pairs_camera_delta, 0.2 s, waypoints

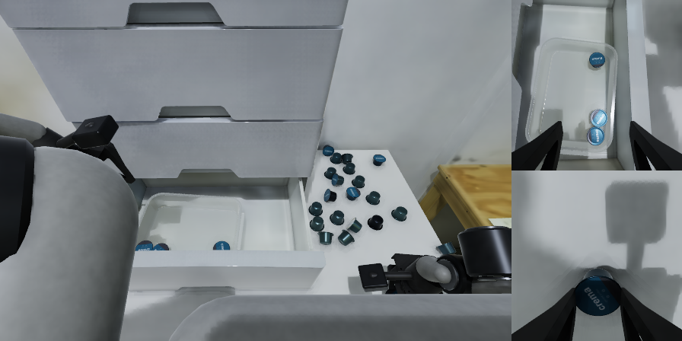R 292 262 521, -7 69 72, 5 -72 70, 36. L -228 35 429, 62 54 57, 1 71 -70, 56. Base. Camera 589, 0 -70 -72

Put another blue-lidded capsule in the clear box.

R: position x=-1 y=-9 z=-7 rotation rx=+0.3 ry=-0.2 rz=+0.0 grip=-2 | L: position x=+0 y=+0 z=+0 grip=-1 | base forward=+0 left=+0 turn_left=+0.0
